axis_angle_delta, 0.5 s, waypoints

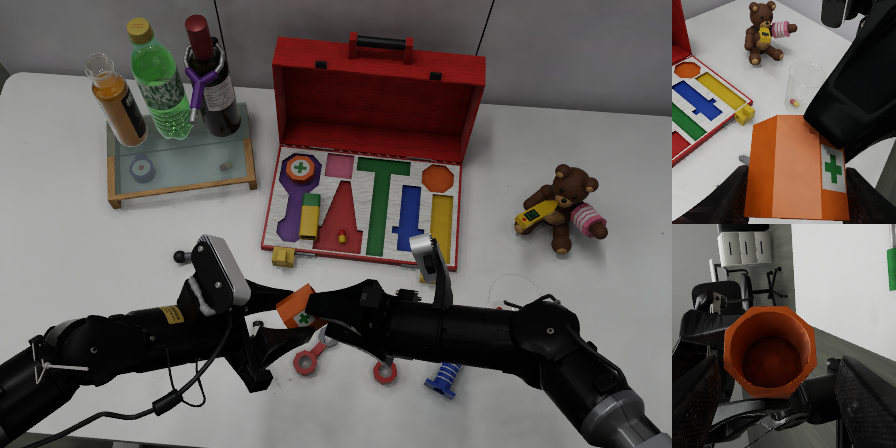R 214 8 272, 15 93 -33, -7 -32 -94, 59. L 210 45 270, 37 -77 -52, -81 -54 23, 44. Camera 4 -22 954, 42 4 -91, 10 -99 0

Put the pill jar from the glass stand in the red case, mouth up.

right position: 0.7 1.7 -0.3; rotation: 0.09 -0.87 -0.49 1.2; gripper: 6.0
left position: 0.0 0.0 0.0; gripper: 0.0
